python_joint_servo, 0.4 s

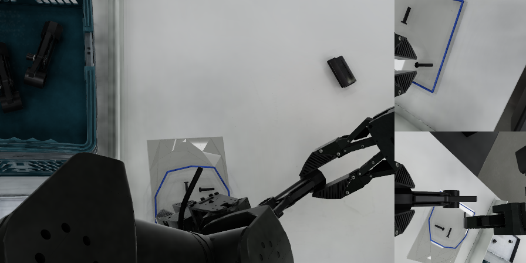R joints -51 -36 63 -50 -8 -33 80, 421 -179 123, -29 58 -76, 86 50 6, 30. L joints -81 8 -133 -93 -11 33 -49, 387 26 27, 22 9 -97, -39 92 0, 15. Camera 295 193 846, 26 -25 -93, -6 -97 24
right.servo_j([-0.892, -0.636, 1.103, -0.867, -0.141, -0.573, 1.391])
right.gripper.move(0.030)
left.servo_j([-1.415, 0.141, -2.319, -1.618, -0.197, 0.578, -0.854])
left.gripper.move(0.015)

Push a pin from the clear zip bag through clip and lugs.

right.gripper.move(0.000)
left.servo_j([-1.350, 0.170, -2.266, -1.579, -0.288, 0.551, -0.901])
left.gripper.move(0.014)
